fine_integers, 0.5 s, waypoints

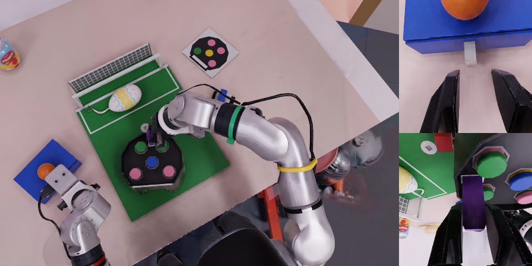R 370 -2 136, 23 48 -85, -90 44 1, 21. L 381 230 49, 60 29 -75, 32 -94 -10, 30. Camera 93 36 915, 27 -17 -95, -52 -85 0
37047,-224,13619,-13896,22424,4173,2050,38147,22961,4870,-27260,-4034,-9984,2981

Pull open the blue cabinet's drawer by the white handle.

36936,-68,14358,-13938,22387,4280,0,38159,22971,4886,-27258,-4038,-9991,2787
